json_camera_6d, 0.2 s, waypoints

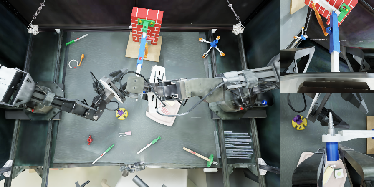R 9 -13 629, -49 -2 87, 12 -99 5, 17. L -48 -80 724, 60 -76 26, -38 -56 -73, 53. Camera 877, 1 -23 -97
{"right": {"position": [0.009, -0.013, 0.629], "rotation": [-0.862, -0.127, -0.490, 0.119, -0.992, 0.049], "gripper": 0.017}, "left": {"position": [-0.048, -0.080, 0.724], "rotation": [-0.703, -0.339, 0.625, -0.383, -0.560, -0.734], "gripper": 0.053}}

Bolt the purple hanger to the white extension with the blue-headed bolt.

{"right": {"position": [0.009, -0.013, 0.629], "rotation": [-0.863, -0.128, -0.489, 0.119, -0.992, 0.049], "gripper": 0.000}, "left": {"position": [-0.058, -0.037, 0.725], "rotation": [-0.735, -0.181, 0.653, -0.425, -0.627, -0.653], "gripper": 0.054}}
